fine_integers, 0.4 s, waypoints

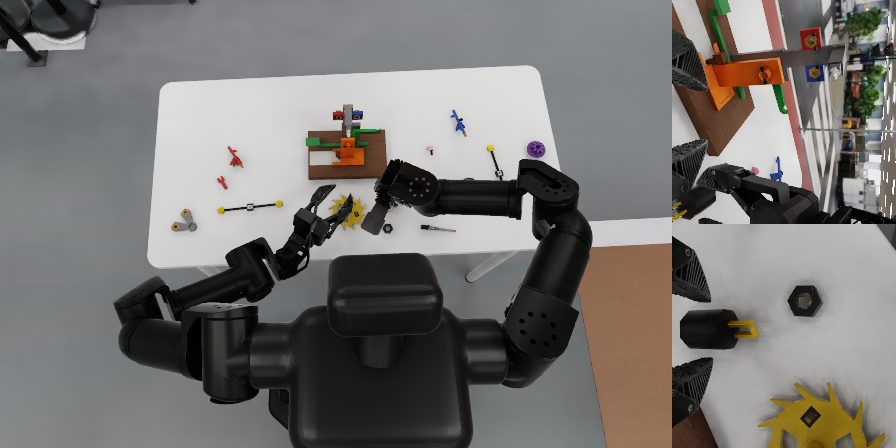R 438 -108 33, 22 -14 -97, 50 86 -1, 50. L 428 42 105, 80 -54 -25, -56 -83 0, 44. Camera -24 57 1250, 30 0 -95, -2 -100 -1
43759,-10780,3316,7505,27920,-1194,4953,42810,4199,10488,21408,-6498,16503,4407

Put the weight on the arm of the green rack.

44091,-11037,1763,7490,27919,-1200,5024,42816,4221,10477,21400,-6493,16503,4470
